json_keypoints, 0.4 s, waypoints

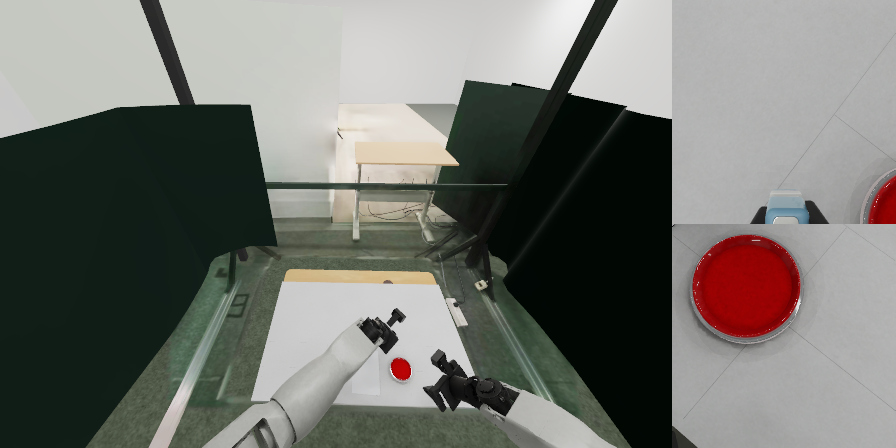R 422 -257 96, 46 35 -82, 61 -79 1, 88. L 565 -135 93, 33 -47 -82, -81 -58 0, 14. Base. Camera 155 60 951, 79 0 -62, 0 -100 -1
{"right": {"points": [366.6, -298.7, 194.3, 389.3, -214.3, 95.9, 455.0, -300.2, 96.8]}, "left": {"points": [525.4, -78.7, 191.7, 551.2, -144.7, 93.3, 578.8, -125.0, 93.2]}, "base": [0.0, 0.0, 0.000]}

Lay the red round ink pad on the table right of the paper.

{"right": {"points": [361.5, -336.7, 214.8, 384.4, -253.1, 115.7, 450.3, -339.4, 117.6]}, "left": {"points": [520.9, -117.4, 176.3, 551.8, -180.2, 78.3, 568.2, -168.7, 78.1]}, "base": [-0.1, -0.1, -0.001]}
